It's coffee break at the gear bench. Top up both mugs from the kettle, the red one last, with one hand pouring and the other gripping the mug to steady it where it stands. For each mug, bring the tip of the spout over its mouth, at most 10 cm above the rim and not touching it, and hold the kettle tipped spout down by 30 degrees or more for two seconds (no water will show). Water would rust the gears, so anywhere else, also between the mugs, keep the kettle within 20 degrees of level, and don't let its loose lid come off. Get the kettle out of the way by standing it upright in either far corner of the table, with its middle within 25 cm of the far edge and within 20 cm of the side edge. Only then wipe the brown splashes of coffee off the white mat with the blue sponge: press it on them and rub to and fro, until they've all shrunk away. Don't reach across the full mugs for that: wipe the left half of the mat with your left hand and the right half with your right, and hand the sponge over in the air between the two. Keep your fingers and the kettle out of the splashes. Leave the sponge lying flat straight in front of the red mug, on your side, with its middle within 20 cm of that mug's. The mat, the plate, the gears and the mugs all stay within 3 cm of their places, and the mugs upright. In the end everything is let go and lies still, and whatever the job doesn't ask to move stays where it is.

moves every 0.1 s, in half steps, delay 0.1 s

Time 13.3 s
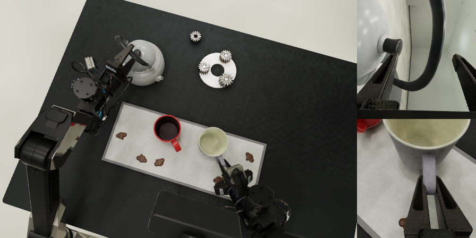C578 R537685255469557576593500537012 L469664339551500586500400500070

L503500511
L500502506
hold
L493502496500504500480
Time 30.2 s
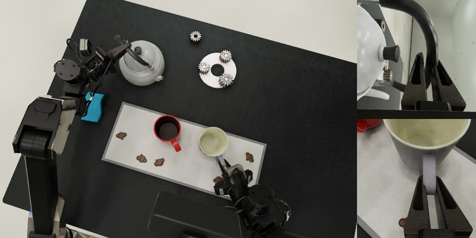C578 R537685255470557576593500537012 L465663344573503568501400502011

L502472499
L502472499
L502472499506500498490
L502472499506500498490
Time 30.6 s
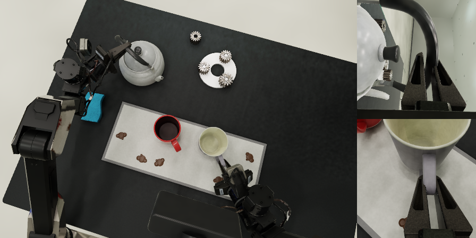C578 R537685255470557576593500537012 L466663344573503568501400503011

L502474499506500498490
L502476499506500498490
L502478499506500498490
L502480499506500498490
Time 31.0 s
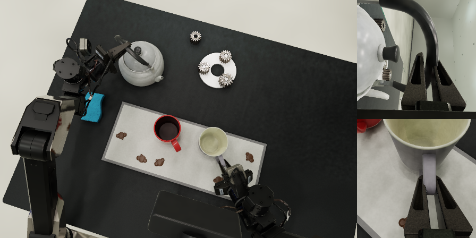C578 R537685255470557576593500537012 L466662344573504568501400504011

L502482499506500498490
L500486500
L500490500
L500494500
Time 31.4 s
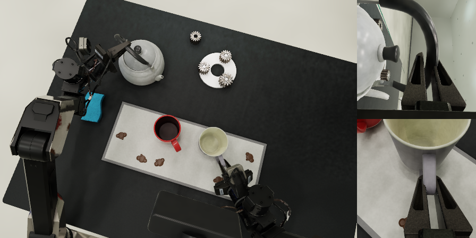C578 R537685255470557576593500537012 L466660344573502568501400502011

hold
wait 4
L500490500
L500482500
L500456500
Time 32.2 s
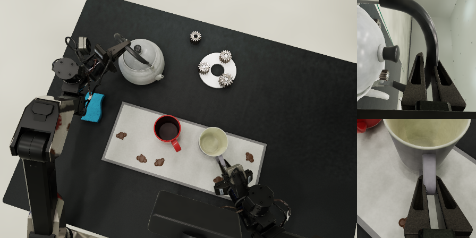C578 R537685255470557576593500537012 L466659344573501568500400502011

L502436499
L507416494
L509408489
L524418468502504501490
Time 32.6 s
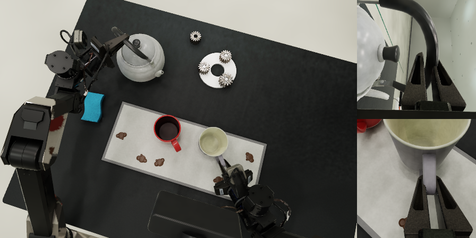C578 R537685255470557576593500537012 L467649343573502568500400503011

L538432451
L547456442
L552474438499506498490
L552486438498506499490
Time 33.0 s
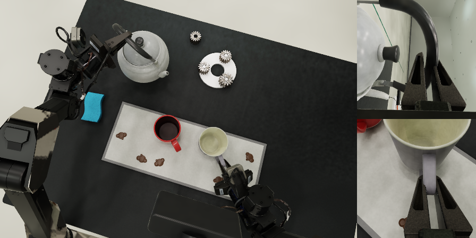C578 R537685255470557576593500537012 L472637336574501568501400501011

L550492437
L550490437498506501490
L552486436500508500490
L554486436500508500490
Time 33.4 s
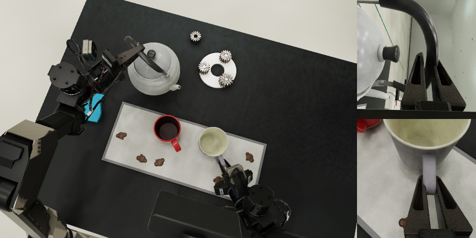C578 R537685255470557576593500537012 L481635325575502567501400501011

L552488436500506500490
L553488434499508498490
L555486433499508498490
L554486436500508500490
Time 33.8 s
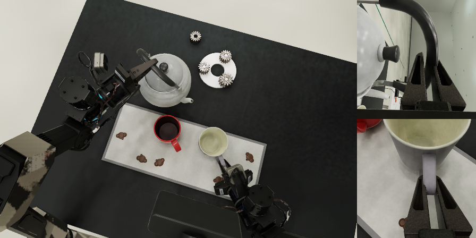C578 R537685255470557576593500537012 L490633315575502566502400501011

L553486434502510499490
L555484431502510501490
L555486431502508501490
L555484431510508505490
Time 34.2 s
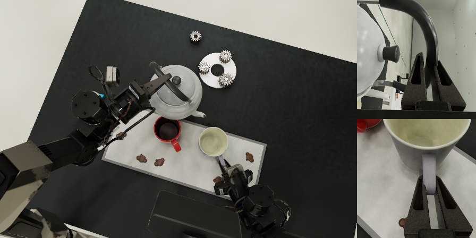C578 R537685255470557576593500537012 L499631304576503565504400500011

L555484431517510509490
L549488439524508516490
L546492444529508519490
L543496447531508520490
